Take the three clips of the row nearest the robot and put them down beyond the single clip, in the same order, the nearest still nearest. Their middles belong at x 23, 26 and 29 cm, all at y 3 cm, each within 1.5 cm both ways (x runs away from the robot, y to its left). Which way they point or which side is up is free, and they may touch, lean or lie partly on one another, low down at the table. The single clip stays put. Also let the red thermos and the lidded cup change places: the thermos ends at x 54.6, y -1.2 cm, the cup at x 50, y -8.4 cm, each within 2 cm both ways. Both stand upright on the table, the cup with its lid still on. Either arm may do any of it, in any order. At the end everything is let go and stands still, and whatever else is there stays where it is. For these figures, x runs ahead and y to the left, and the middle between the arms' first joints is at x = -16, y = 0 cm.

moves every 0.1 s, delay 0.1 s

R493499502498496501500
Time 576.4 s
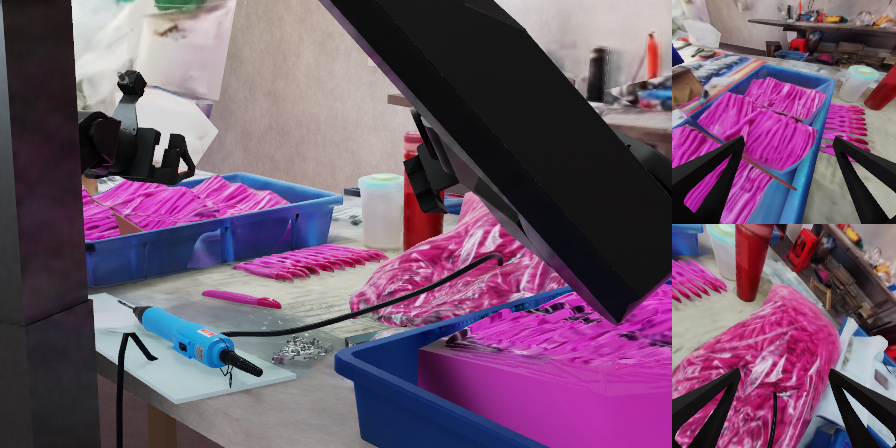C512 R542547531533560573591458493099e557528426 L438546577540536584590500457099e378558476

R485498505495492503500
R472494511491486505500
R461488516489480506500
R455488519489476506500
R452493520488476507500
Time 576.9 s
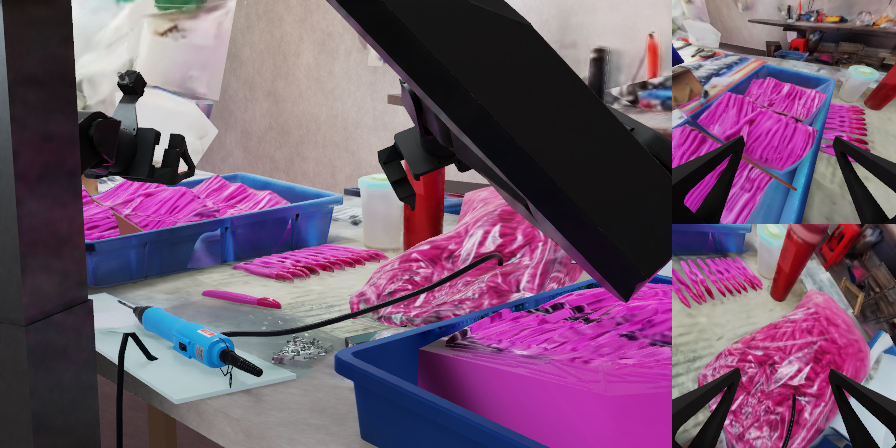C512 R529546534511573567592467521099e559526433 L438546577540536584590500457099e378558476

R448505522487478508460
R446511524488480507460
R446523522488482506460
R446529522489484506460e483500549
R452532519490487505476e482499543
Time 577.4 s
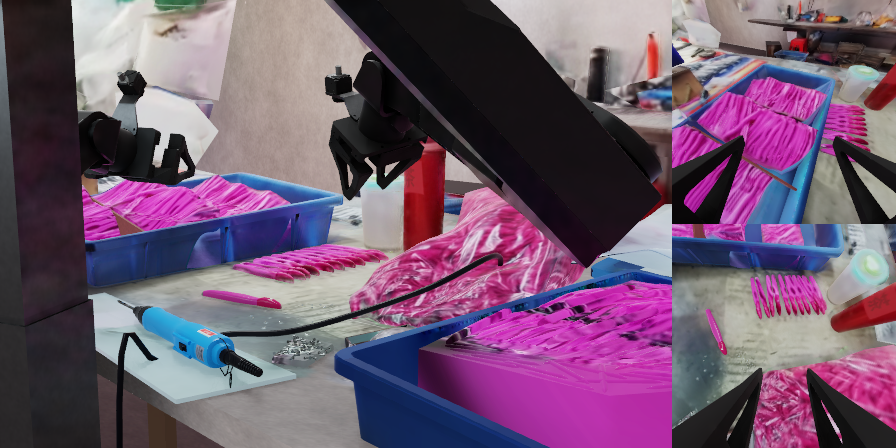C512 R503550543479585549580486558042e556525454 L438546577540536584590500457099e378558476

R459530517491488503491
R466525514493491503500
R471520513494493502500
R481513509496495502500
R487507507497497502500
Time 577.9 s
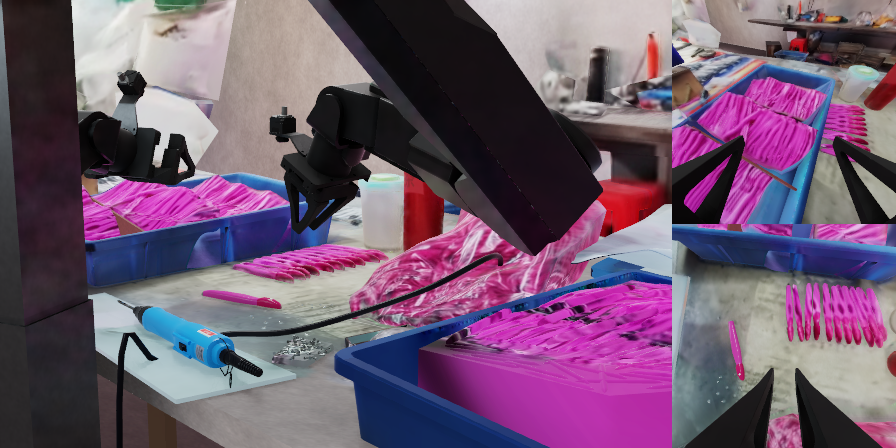C512 R486563549468588534569498572024e548526469 L438546577540536584590500457099e378558476

R494507504e499495509
R495508503e500496506
R497509501
R499509501
R498510500
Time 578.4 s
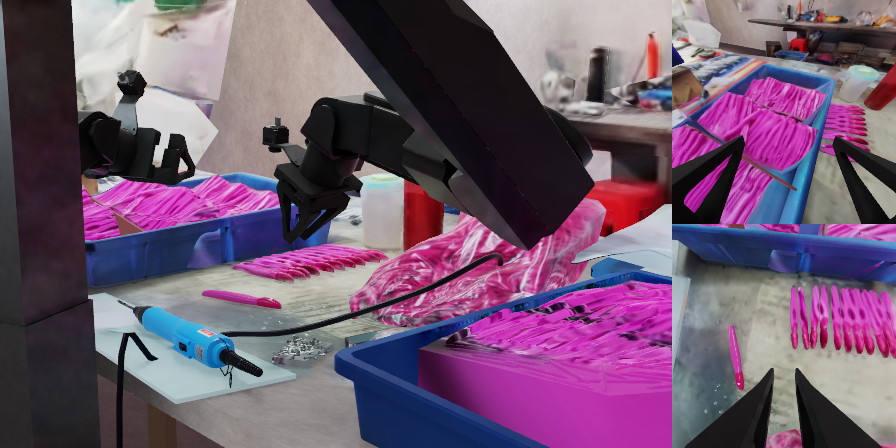C512 R484566550465588532568500573024e547525471 L438546577540536584590500457099e378558476

R498510500
R497507500
R496505499
R495503499
R495503499
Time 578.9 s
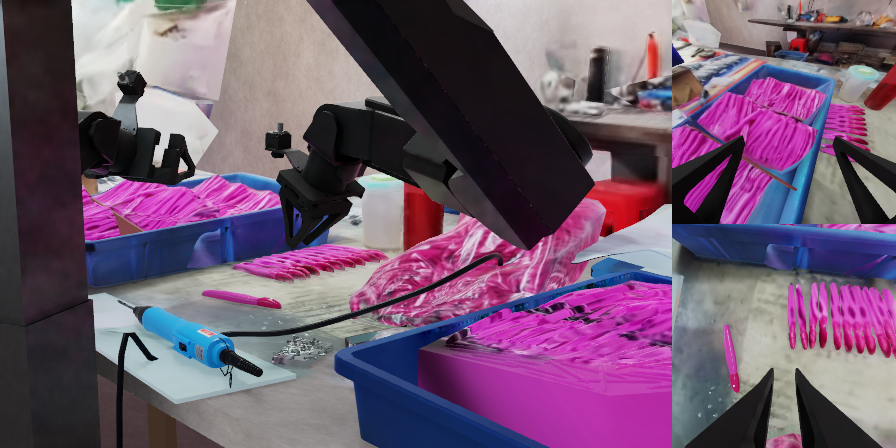C512 R485568551466588532568500573024e546525472 L438546577540536584590500457099e378558476

R495503499
R496502499
R498501499
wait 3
R495500507500499500495
R490499514500499500495
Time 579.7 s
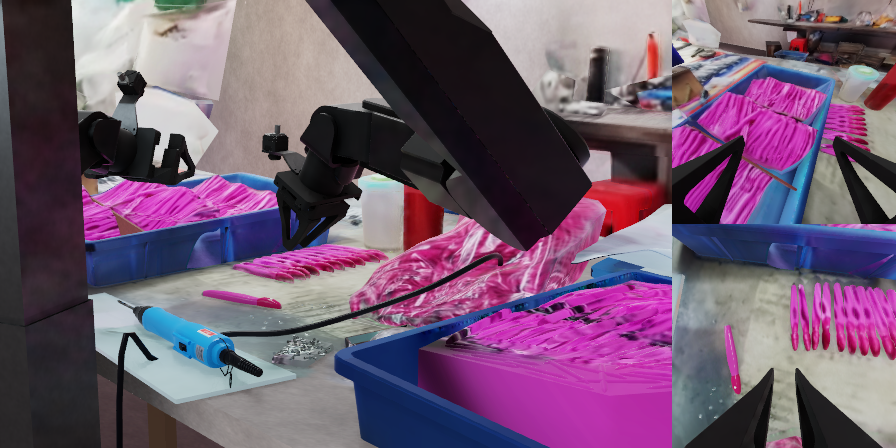C512 R484568551465588531568500574023e545525473 L438546577540536584590500457099e378558476

R484497525501499500500
R483492533502498500500
R490492530
R496495521
R502502509
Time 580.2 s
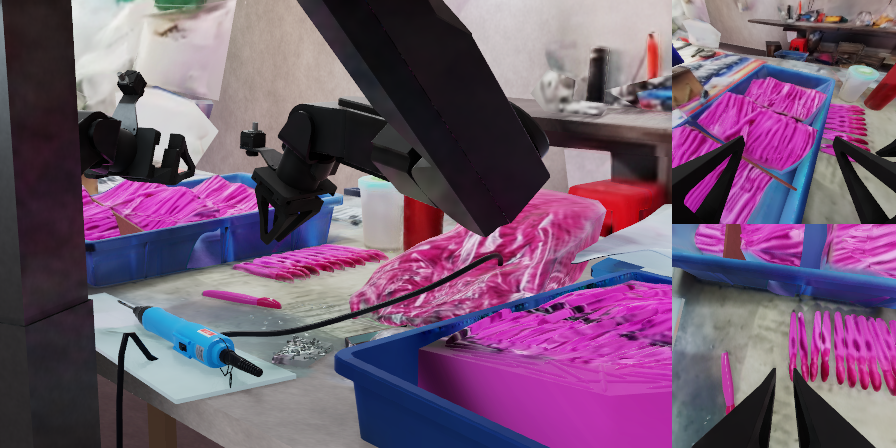C512 R475568560463588530565501576019e539524482 L438546577540536584590500457099e378558476

R504506505
R503506504
R502507503
R501506502
R501506502
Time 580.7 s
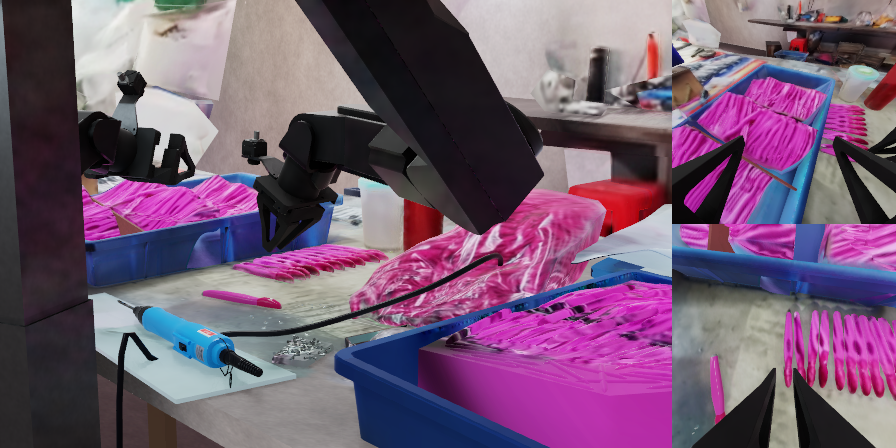C512 R476572562464588531566501575019e537524483 L438546577540536584590500457099e378558476

R501506502
R500506501
R500506500
R500505500
R500503500
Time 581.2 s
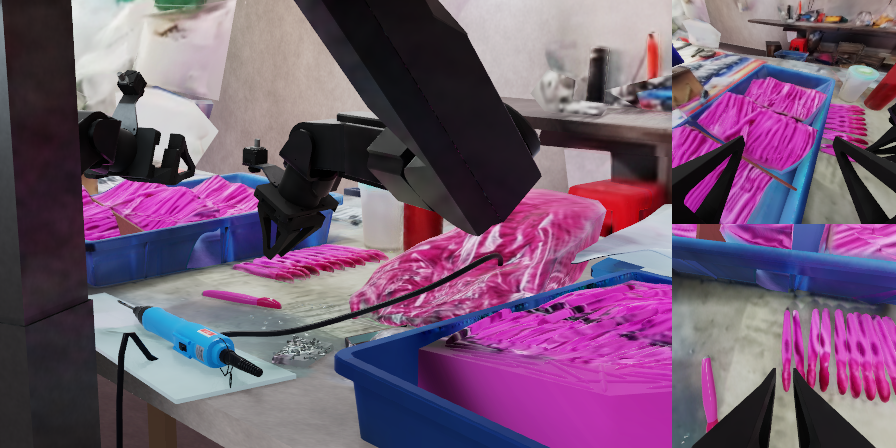C512 R476574563464588531566500575019e537525483 L438546577540536584590500457099e378558476

hold
hold
hold
R500502500
R500504501
R501507500
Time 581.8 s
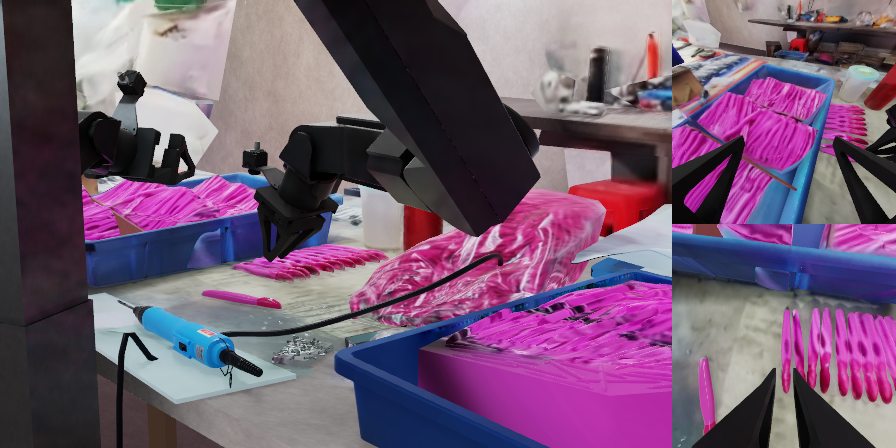C512 R476575563464588531566500575019e537525483 L438546577540536584590500457099e378558476

R501510500
R501510499
R501510499
R500507499
R501507500
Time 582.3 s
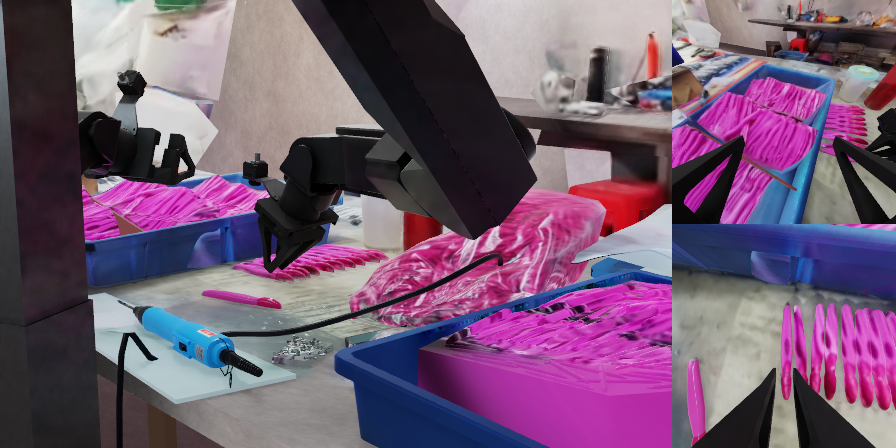C512 R476579563464588531566500575019e536525483 L438546577540536584590500457099e378558476

R500505500
R501504500
R500502500
hold
hold
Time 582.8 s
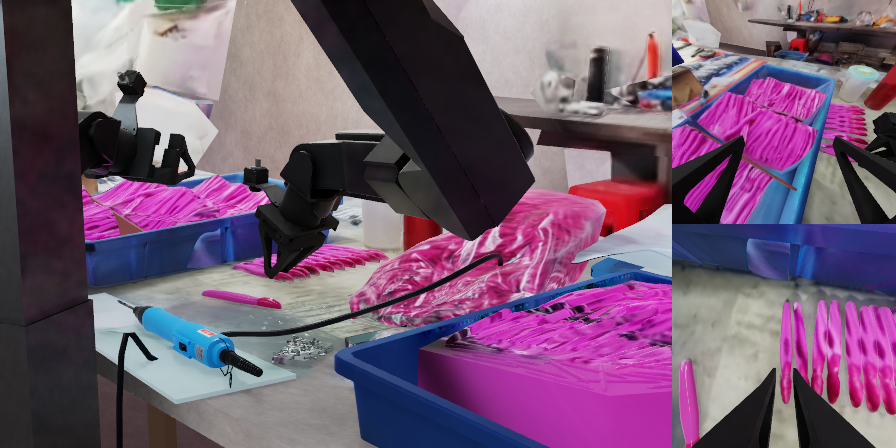C512 R476581563464588531566500575019e535526483 L438546577540536584590500457099e378558476

hold
R500500500500500499481
R500500500500500500481
R500500500500500500489
R501500500499500500489
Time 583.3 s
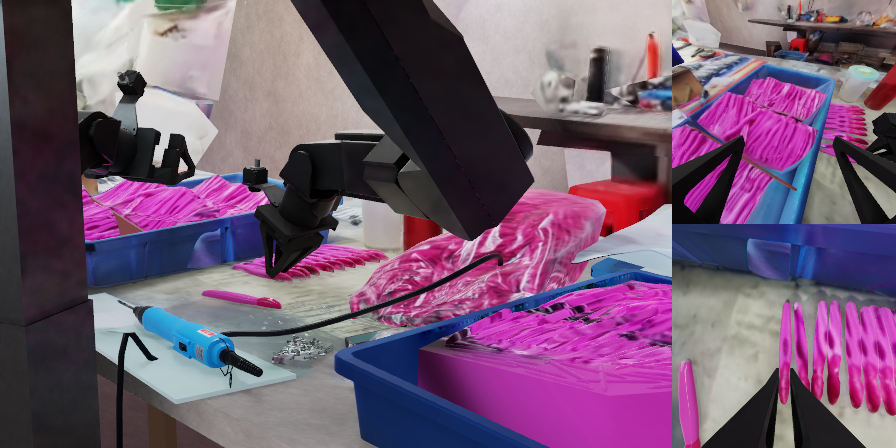C512 R476581563465588531566500575012e535526483 L438546577540536584590500457099e378558476

R500500500500500500489
R501493500
R500487500
R501477497
R502468495
R504472485502498501490
R510482475502497500490
R512491463501496500490
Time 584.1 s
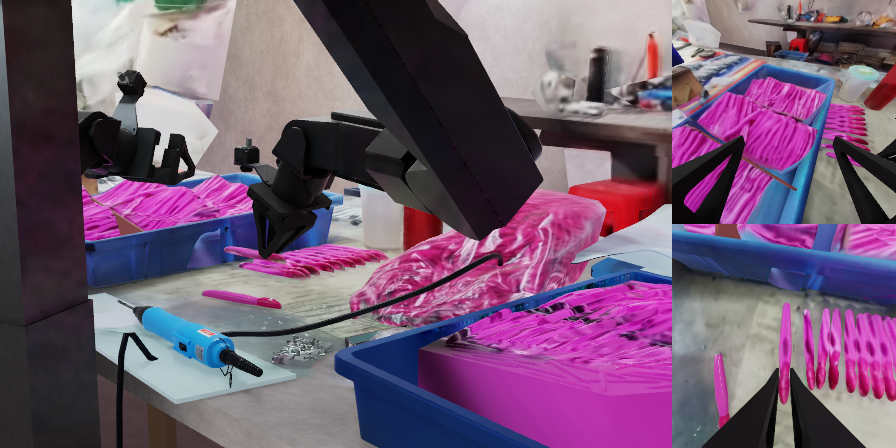C512 R475573558465589530564500577012e538526481 L438546577540536584590500457099e378558476

R509497454500495501490
R507497459501495501490
R506496467501496501490
R504495479
R504496485
